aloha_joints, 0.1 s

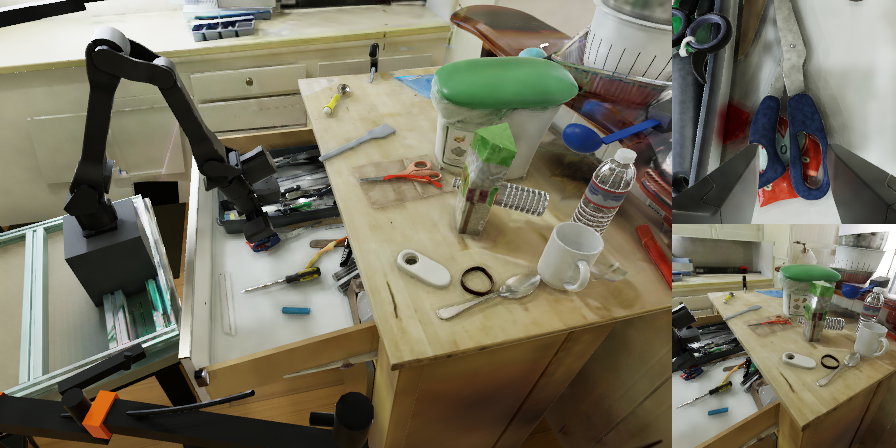R joints -12 116 40 7 -12 -1, 334 -35 -103, 38 13 -92, -12 -98 -18, 30. Camera 147 -796 587, 34 66 -68, 89 -46 -1
[-0.209, 2.032, 0.696, 0.121, -0.205, -0.016, 0.34]

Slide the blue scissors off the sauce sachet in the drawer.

[-0.176, 2.211, 0.833, 0.174, -0.191, 0.036, 0.35]
